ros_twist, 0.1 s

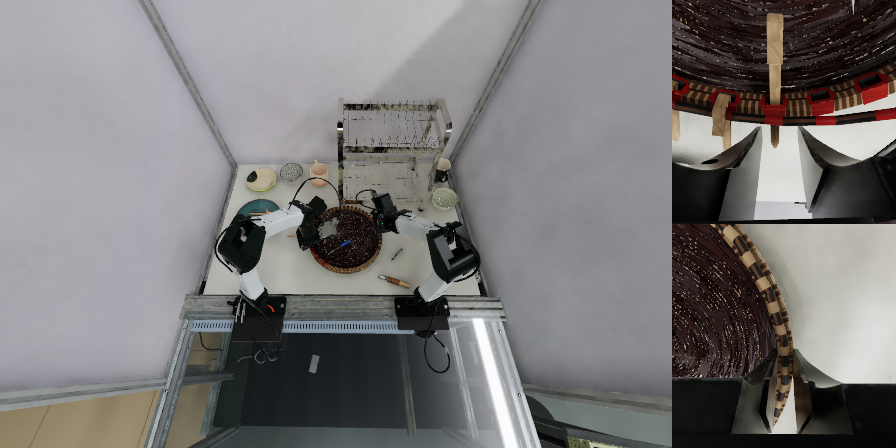R 328 -170 46, 52 11 -85, 22 -98 1, 14. L 245 149 51, 0 -7 -100, -97 -25 2, 34. Camera -190 -4 979, 50 2 -87, 1 -100 -2

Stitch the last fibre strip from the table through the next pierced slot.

right_twist: {linear: {x: 0.000, y: 0.000, z: 0.000}, angular: {x: 0.00, y: 0.00, z: 0.00}}
right_gripper: {position: 0.000}
left_twist: {linear: {x: 0.000, y: 0.000, z: 0.000}, angular: {x: 0.00, y: 0.00, z: 0.00}}
left_gripper: {position: 0.034}
